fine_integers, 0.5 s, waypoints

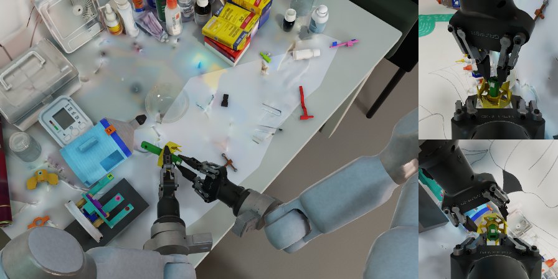R 466 -140 139, 94 30 -18, 34 -62 71, 22. L 495 -121 141, 82 -50 -29, -17 27 -95, 63. Camera 126 24 1280, 28 -21 -94, -59 -81 0
46604,-13994,13935,18688,11641,17743,2175,49485,-12101,14076,-8927,18965,-13027,6275

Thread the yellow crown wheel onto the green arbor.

47933,-13316,14028,18648,11656,17772,0,49490,-12123,14102,-8937,18957,-13032,2227
